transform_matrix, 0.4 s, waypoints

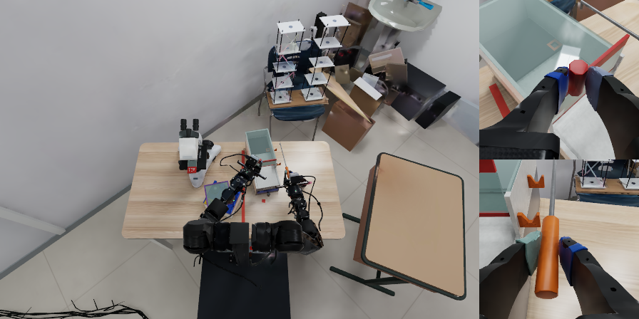R 395 -232 162, 96 15 -22, 16 -99 1, 14. L 427 -83 223, 77 -54 -35, -58 -82 0, 14. Camera -167 -11 1354, 47 2 -88, 1 -100 -2
right matrix: 0.220 0.161 0.962 0.395 0.044 -0.987 0.155 -0.232 0.974 0.008 -0.225 0.162; gripper: 0.014
left matrix: 0.283 -0.575 0.767 0.427 -0.198 -0.818 -0.540 -0.083 0.938 0.001 -0.346 0.223; gripper: 0.014

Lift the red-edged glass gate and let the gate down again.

right matrix: 0.213 0.173 0.962 0.415 0.046 -0.985 0.167 -0.226 0.976 0.008 -0.217 0.164; gripper: 0.000
left matrix: 0.281 -0.574 0.769 0.427 -0.195 -0.819 -0.540 -0.083 0.940 0.001 -0.342 0.223; gripper: 0.000
